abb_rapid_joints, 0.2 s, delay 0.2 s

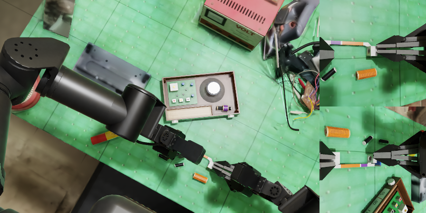R joints -35 -57 90 -93 -23 -3 27, 272 -129 35, 0 71 -70, 100 0 0, 5. L joints -56 34 -108 -107 43 37 -4, 261 -12 42, 0 -51 -86, -100 0 0, 0. Camera 202 35 1059, 14 8 -99, 48 -88 0
T_ROB_R: MoveAbsJ [-35.2,-56.5,90.0,-93.3,-23.1,-3.2,26.6], vmax, fine, tool0;
T_ROB_R: g_MoveTo 5.0;
T_ROB_L: MoveAbsJ [-55.9,33.8,-107.5,-106.8,43.0,36.9,-3.7], vmax, fine, tool0;
T_ROB_L: g_MoveTo 0.0;

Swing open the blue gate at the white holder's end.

T_ROB_R: MoveAbsJ [-35.2,-56.5,90.0,-93.2,-23.1,-3.1,26.6], vmax, fine, tool0;
T_ROB_R: g_MoveTo 0.0;
T_ROB_L: MoveAbsJ [-55.7,34.2,-107.9,-106.4,42.5,36.2,-4.0], vmax, fine, tool0;
